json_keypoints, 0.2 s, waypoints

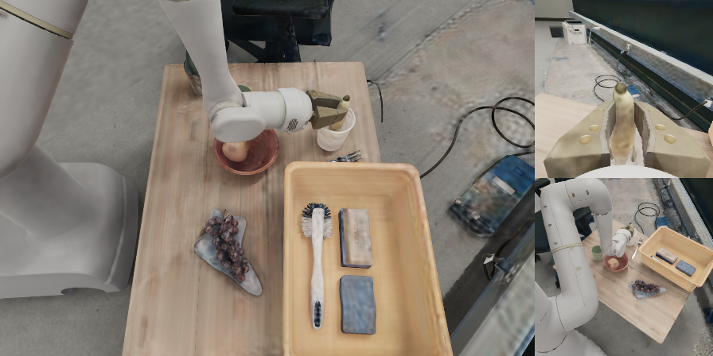R 756 94 132, 95 18 -25, 20 -98 7, 33. Camera 549 -411 784, 3 45 -89, 100 -6 1
{"arm": {"points": [642.3, 72.7, 162.4, 751.2, 119.4, 130.0, 761.7, 68.1, 133.9]}}

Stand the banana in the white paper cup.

{"arm": {"points": [642.8, 71.1, 162.0, 747.0, 137.9, 127.1, 766.2, 47.4, 134.4]}}
